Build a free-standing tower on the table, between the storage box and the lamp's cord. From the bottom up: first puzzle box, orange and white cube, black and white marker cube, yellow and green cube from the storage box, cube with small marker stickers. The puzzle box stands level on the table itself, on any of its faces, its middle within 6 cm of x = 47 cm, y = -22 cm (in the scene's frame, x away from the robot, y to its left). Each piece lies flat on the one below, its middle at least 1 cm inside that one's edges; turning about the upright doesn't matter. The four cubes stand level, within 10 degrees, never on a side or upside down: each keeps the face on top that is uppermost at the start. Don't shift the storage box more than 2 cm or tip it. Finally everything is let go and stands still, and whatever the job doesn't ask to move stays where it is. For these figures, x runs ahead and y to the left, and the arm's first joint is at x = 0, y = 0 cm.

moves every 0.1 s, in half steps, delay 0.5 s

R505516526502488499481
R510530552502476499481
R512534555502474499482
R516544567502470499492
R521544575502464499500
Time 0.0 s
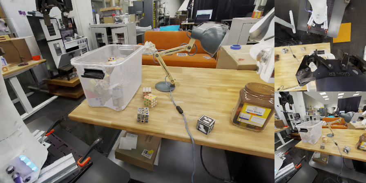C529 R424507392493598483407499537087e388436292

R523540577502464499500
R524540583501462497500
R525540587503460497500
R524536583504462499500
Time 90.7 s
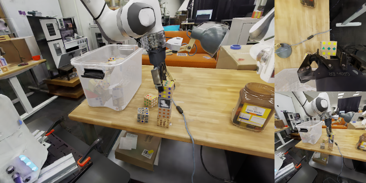C529 R525570381522597492467500406075e432438332

R489466500
R486438503500502500500
R484428504504514505500
R481428505508528510500
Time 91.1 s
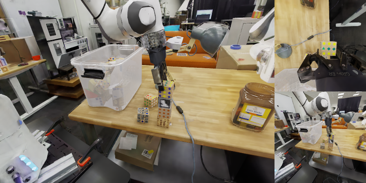C529 R525569380522597492467499406075e431437331

R478442499510536516500
R476458494511542517500
R476478485512546517500
R477492477514548516500
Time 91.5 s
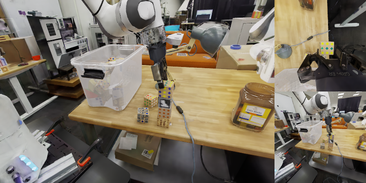C529 R524562379521597490462498407075e427436330

R476500470514548516500
R473502467516548514500
R469502467516548514500
R464502466517550513500
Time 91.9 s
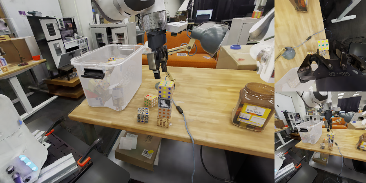C529 R520555377513599490447498415075e423434328

R472502476513584508500
R480502486510612503500
R486502497506596500500
R490504502504608501500
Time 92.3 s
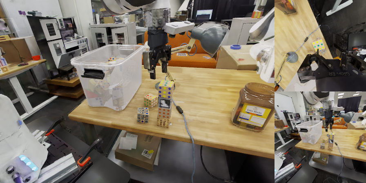C529 R517554372504600494429498429075e421434326

R491504505504622499500
R493504505504600499500
R495504504504610499500
R495504504506622498500
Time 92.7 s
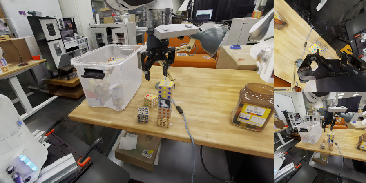C529 R515554369500600498406499466075e419433325

R497504503506600498500
R497506503506610498500
R498506505506620498500
R498506505504598499500
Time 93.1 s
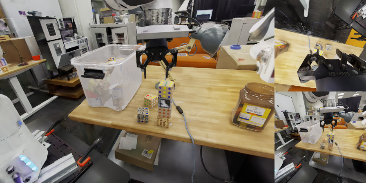C529 R514554369499600498402500519075e418433325

R498506507504610499500
R498506507503622497500
R498506505503600497500
R499506504505612496500
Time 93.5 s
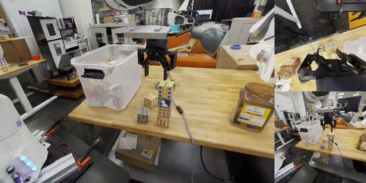C529 R514554368499600498432500574075e418433325

R499506503505622496500
R501506502505600496500
R487508494507578502500
R475512484508560505500
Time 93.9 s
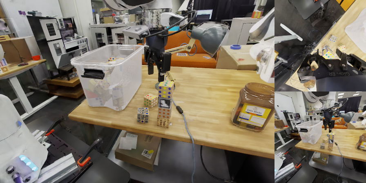C529 R514554369499600498480501598075e418433325

R463518475512556509500
R457520469512554510500
R455524470513554512500
R454528472515554512500
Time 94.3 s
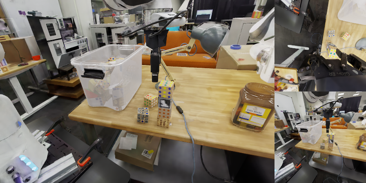C529 R513554368499600499524501597075e417433325

R456534478515554512500
R459540481514554510500
R466544487515554507500
R471548491517554505500
